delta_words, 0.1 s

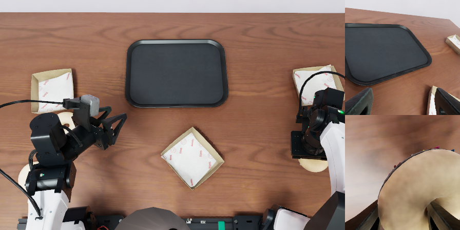R 378 798 197, 22 98 -3, 97 -22 -12, 44. L -144 693 273, 62 34 71, 78 -39 -50, 56. Camera 890, 1 93 36, 100 -1 0

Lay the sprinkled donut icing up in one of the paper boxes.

R left 37 up 27 away 26 tipaway 3 ccw 1 tipleft 9 close 5 L right 15 up 21 away 8 tipaway 2 cw 5 tipright 2 close 1
